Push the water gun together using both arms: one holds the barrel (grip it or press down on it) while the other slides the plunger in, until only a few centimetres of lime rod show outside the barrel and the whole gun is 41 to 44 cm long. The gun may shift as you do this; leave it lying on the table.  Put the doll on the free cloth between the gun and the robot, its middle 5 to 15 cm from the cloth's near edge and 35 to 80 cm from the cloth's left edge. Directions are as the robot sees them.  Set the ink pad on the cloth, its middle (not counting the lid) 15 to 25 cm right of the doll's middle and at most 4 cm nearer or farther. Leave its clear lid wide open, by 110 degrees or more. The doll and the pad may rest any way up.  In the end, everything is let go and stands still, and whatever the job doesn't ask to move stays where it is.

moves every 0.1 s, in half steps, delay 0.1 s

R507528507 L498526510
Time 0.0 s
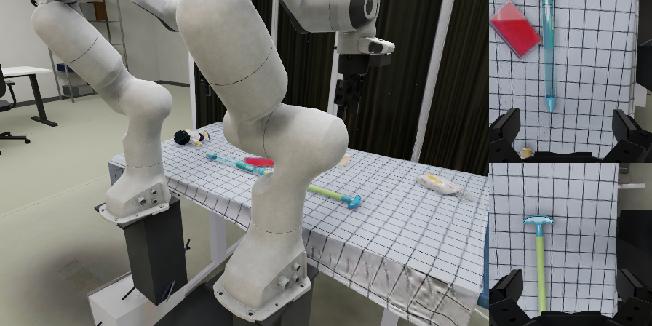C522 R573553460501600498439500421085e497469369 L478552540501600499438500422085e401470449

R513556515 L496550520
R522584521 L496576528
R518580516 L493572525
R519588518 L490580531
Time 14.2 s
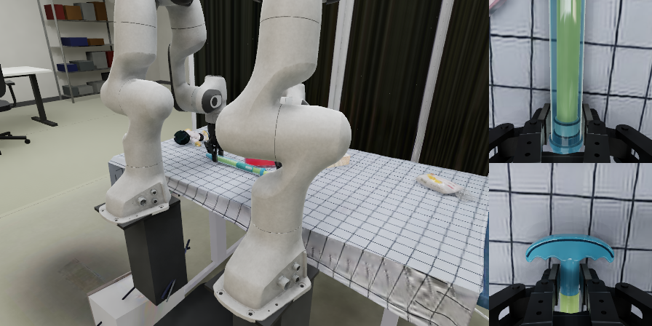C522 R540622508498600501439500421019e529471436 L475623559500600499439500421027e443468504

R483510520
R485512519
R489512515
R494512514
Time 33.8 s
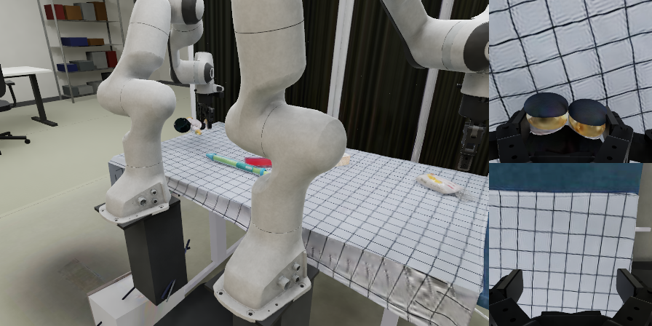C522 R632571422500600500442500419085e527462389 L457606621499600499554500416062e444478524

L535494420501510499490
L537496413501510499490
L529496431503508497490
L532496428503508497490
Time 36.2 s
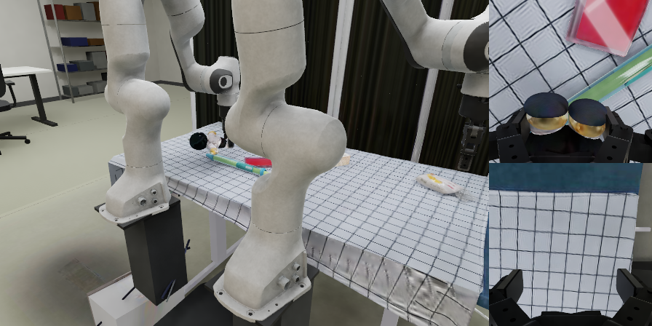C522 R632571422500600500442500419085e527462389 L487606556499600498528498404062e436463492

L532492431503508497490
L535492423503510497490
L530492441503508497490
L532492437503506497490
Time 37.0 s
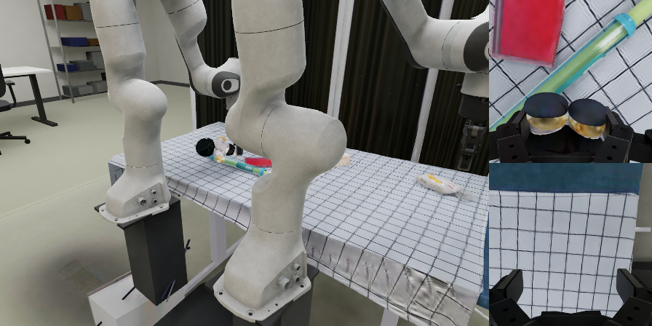C522 R632571422500600500442500419085e527462389 L497606535498600498518499402062e433462485

L536494433503506494490
L538494423502508496490
L530494438502506496490
L535496434500506494490
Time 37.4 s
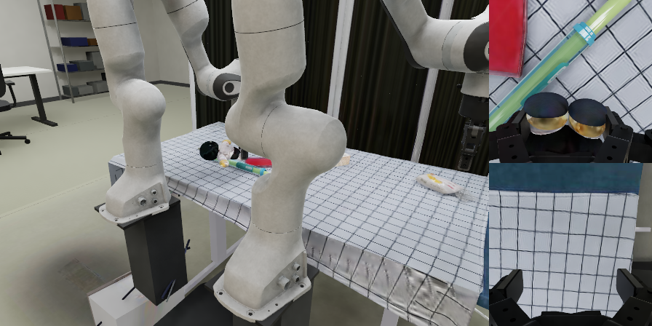C522 R632571422500600500442500419085e527462389 L502606524498600500513500401062e433461482

L538498428500506494490
L542502419499506496490
L535500434499504496490
L531526442497502494490
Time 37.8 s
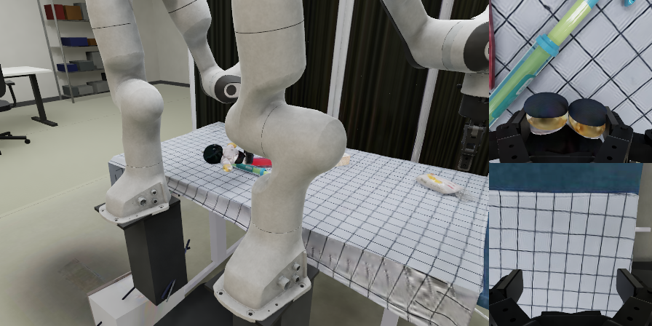C522 R632571422500600500442500419085e527462389 L506606514498600501507501400062e433461480

L525546456497498494490
L522564461496496496490
L522570464494496497490
L521572473494496500490
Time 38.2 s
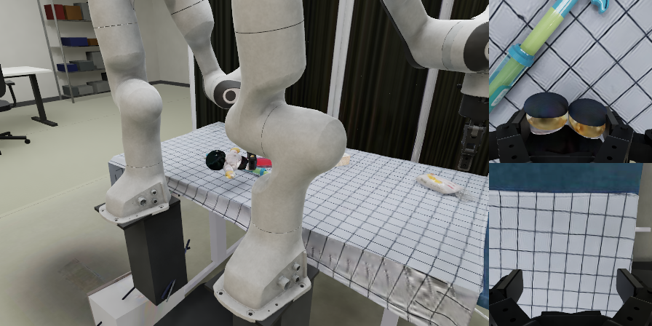C522 R632571422500600500442500419085e527462389 L509609508500600502506502400062e436462480

L519564483
L519556491
L520546495
L523540498
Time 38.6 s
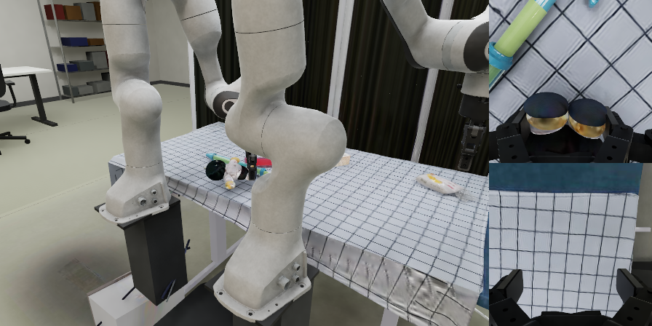C522 R632571422500600500442500419085e527462389 L508617505500600501506501400062e444463484

L523536501
L521534503
L521534503
L520532504
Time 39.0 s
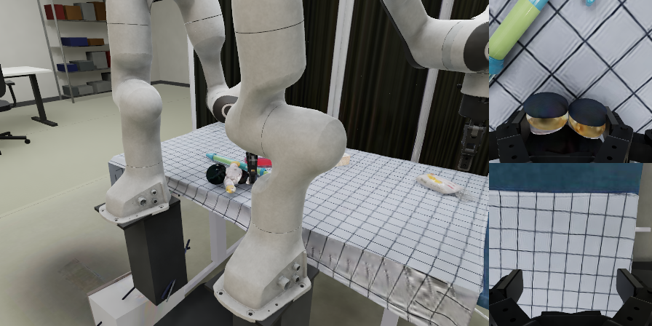C522 R632571422500600500442500419085e527462389 L509620504500600501506501400062e448465486

L520528504
L520522504
L520518504
L520516504
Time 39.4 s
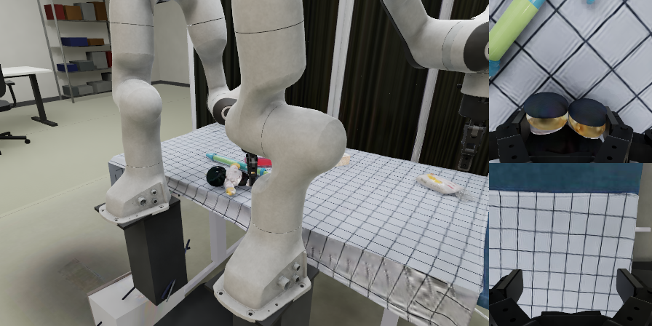C522 R632571422500600500442500419085e527462389 L509622504499600500506500400062e450465487

L520514504
L517514504
L513512502
L506510500
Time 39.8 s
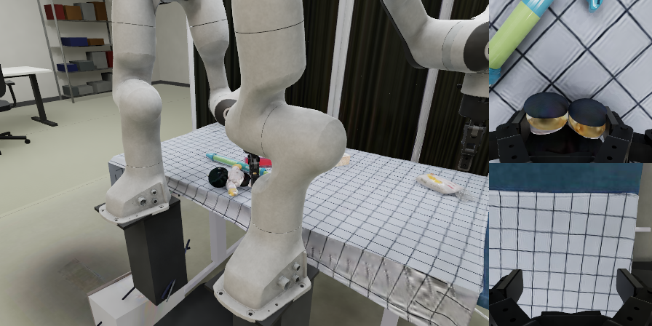C522 R632571422500600500442500419085e527462389 L511623504500600500507500400062e452466488

L503504500
hold
hold
hold
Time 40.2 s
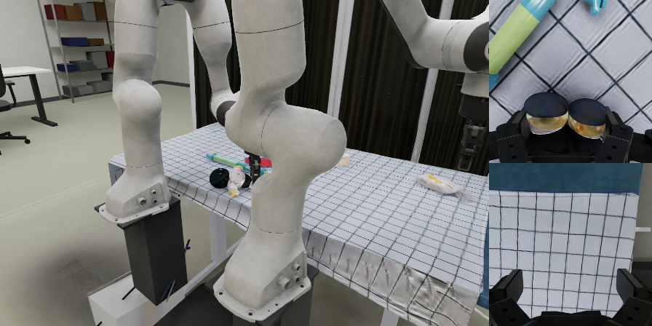C522 R632571422500600500442500419085e527462389 L512624504500600500507500400062e454467489

hold
L497496500
L497498500
L497498500
L497498500
L497498500
L497498500
L497498500
L497498500
L497498500
L497498500
L497498500
L497498500
L497498500500500500524
L497498500500500500524
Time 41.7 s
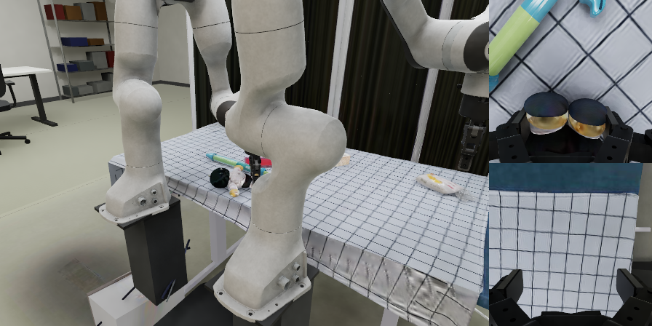C522 R632571422500600500442500419085e527462389 L512624504500600500507500400062e454467489

L497498500500500500524
L497496500500500500518
L499496499500500500506
L500496500
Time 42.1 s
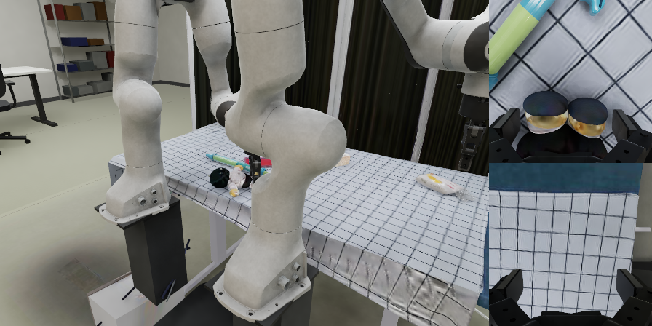C522 R632571422500600500442500419085e527462389 L512624504500600500507500400085e454467489

L500496500
L500496500
hold
hold
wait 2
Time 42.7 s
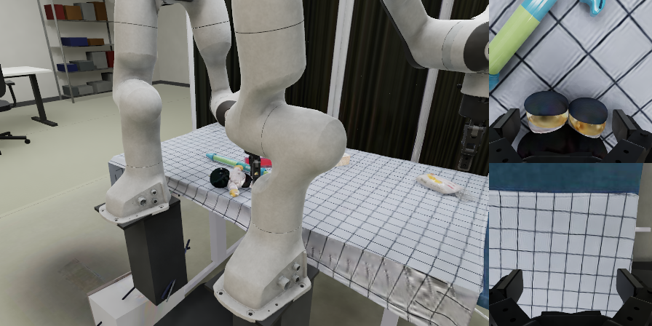C522 R632571422500600500442500419085e527462389 L512624504500600500507500400085e453467489

L499454499
L499410499
L498368504
L498340513
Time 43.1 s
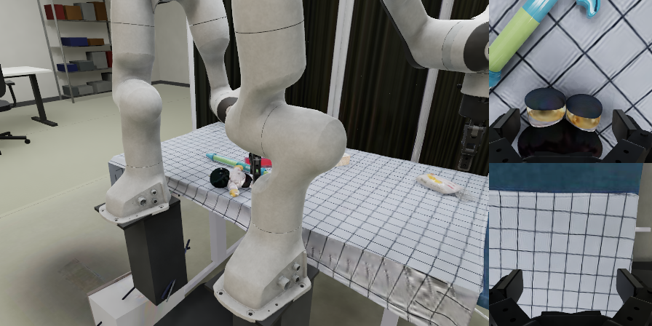C522 R632571422500600500442500419085e527462389 L512619504499600499508499400085e448465486

L498348540511504498500
L498370561519504497500
L500418581526504499500
L499462598532506503500
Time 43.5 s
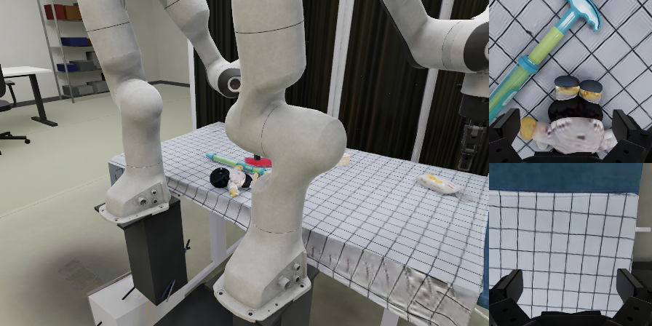C522 R632571422500600500442500419085e527462389 L513597509501600505507505400085e428461474

L501492596532504506500
L506508594529502506500
L519512596530504503500
L527514599528504501500
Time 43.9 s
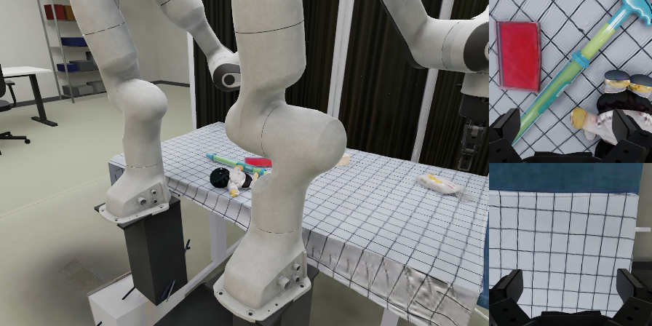C522 R632571422500600500442500419085e527462389 L510592523499597524505524403085e426461471

L532520601528504501500
L535522598525504501500
L535526590521504500500
L536526570514504501500
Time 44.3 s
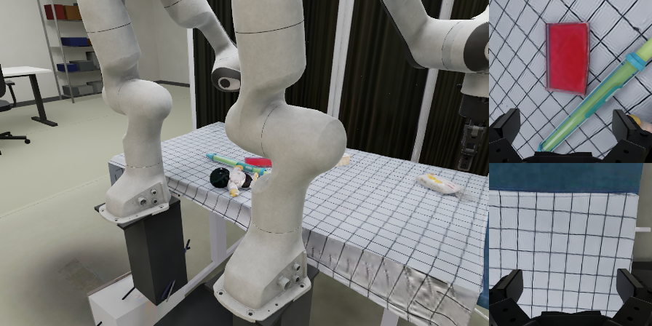C522 R632571422500600500442500419085e527462389 L510591538499591542502542409085e431461473

L534538550507502499500
L532546533
L530552521499502499500
L529552517
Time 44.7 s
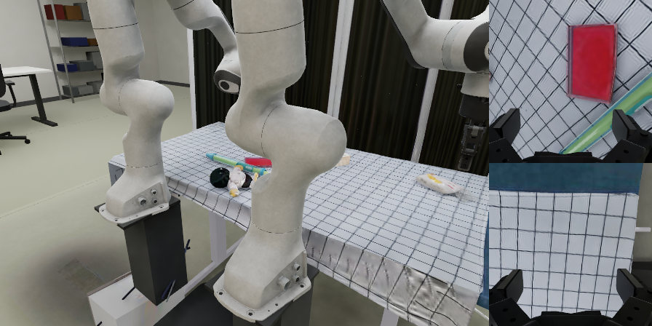C522 R632571422500600500442500419085e527462389 L511594545499587549501549413085e435462479

L528550516497502497500
L528544516
L526542514
L526540514496500498500
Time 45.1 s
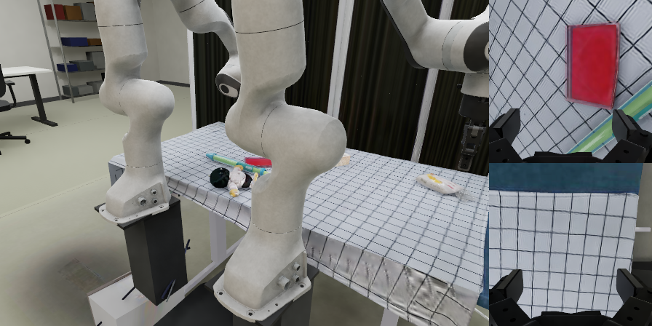C522 R632571422500600500442500419085e527462389 L511598547499586551501551414085e439462484

L526540514
L525536513
L522530512
L521526511
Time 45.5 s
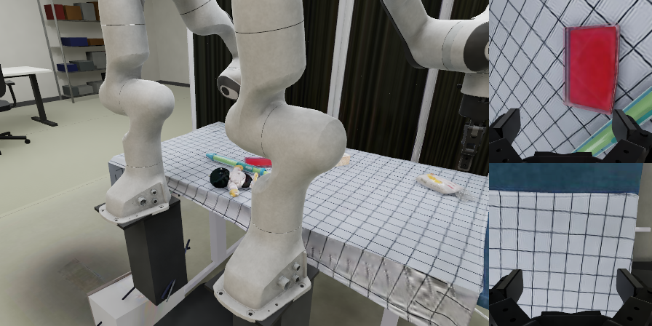C522 R632571422500600500442500419085e527462389 L512600547499586551501551414085e440463486

L519522512
L519520512
L518520511
L517522509
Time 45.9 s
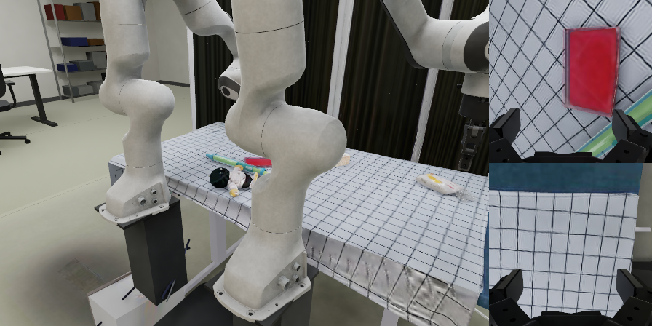C522 R632571422500600500442500419085e527462389 L513601548499586551501551414085e441463488

L511520503
L507516499
L503508497
hold
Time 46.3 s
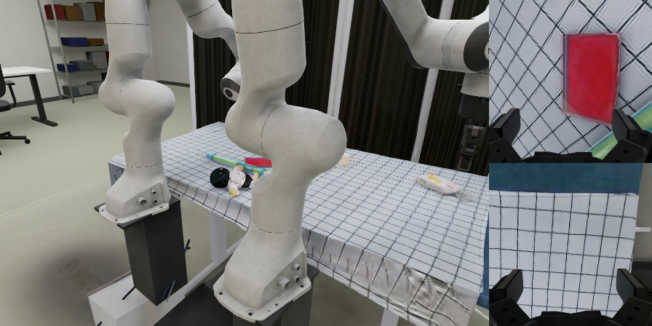C522 R632571422500600500442500419085e527462389 L515604549499587549501549413085e443464492

L497494497
L496492498
L494492500
L494492500
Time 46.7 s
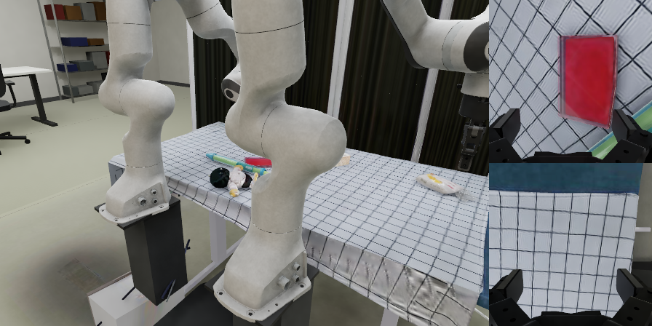C522 R632571422500600500442500419085e527462389 L515604549499587548501548413085e444465493

L494492500
L494492500
L494492500
L494492500
L494494500
L493496498
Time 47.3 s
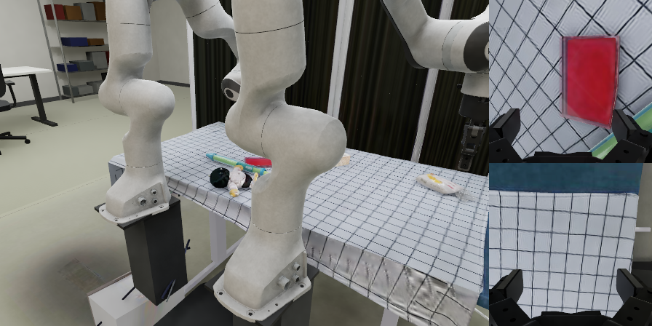C522 R632571422500600500442500419085e527462389 L515604549499587549501549413085e444464492

L494498497
L496500498
hold
hold
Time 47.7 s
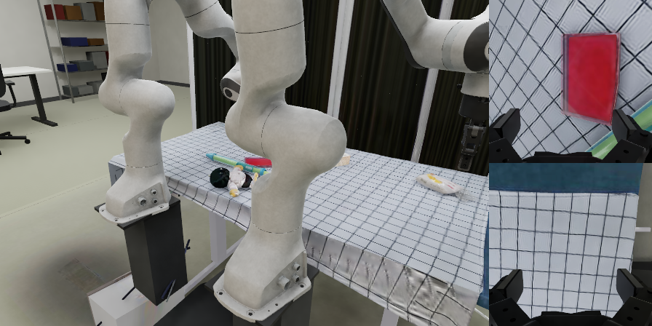C522 R632571422500600500442500419085e527462389 L514603549499587550501550413085e443464491

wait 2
L517526492497500500500
L535550485494500500500
L537566488492500500500
L537580493492500500500
L534584505493500501500
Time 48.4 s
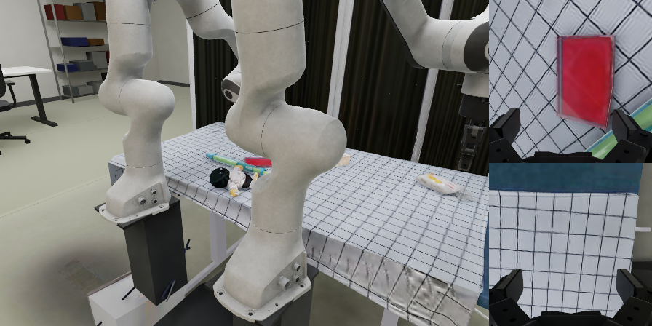C522 R632571422500600500442500419085e527462389 L515606547500587549501549413085e445465493

L528584513493500501500
L523574517
L520562517
L521552514
